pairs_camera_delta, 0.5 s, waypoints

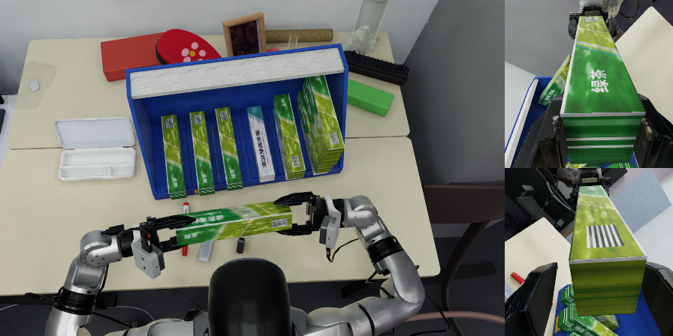R 54 96 818, -99 8 -11, -2 -89 -47, 60. L -117 117 781, 95 -18 27, 3 87 49, 35. Camera 1035, 1 -40 -91

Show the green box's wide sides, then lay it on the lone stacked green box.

R: position x=-10 y=+2 z=-1 rotation rx=+0.5 ry=+0.2 rz=+0.1 grip=-35 | L: position x=+10 y=+1 z=+6 rotation rx=-0.8 ry=-0.5 rz=+0.3 grip=-9
